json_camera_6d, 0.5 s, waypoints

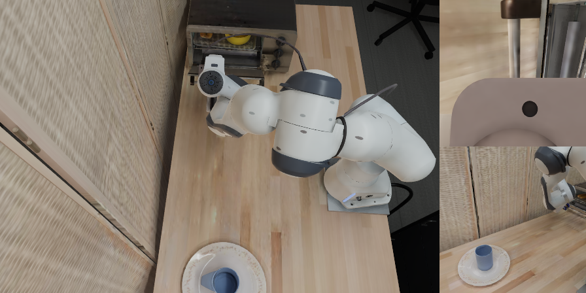R -20 -233 1255, 1 -17 99, 8 -98 -17, 18. Camera 1127, 0 -45 -89
{"arm": {"position": [-0.020, -0.233, 1.255], "rotation": [-0.997, -0.080, 0.001, 0.079, -0.983, -0.168], "gripper": 0.018}}

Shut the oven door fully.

{"arm": {"position": [-0.015, -0.248, 1.248], "rotation": [-0.998, -0.062, 0.033, 0.058, -0.991, -0.118], "gripper": 0.000}}
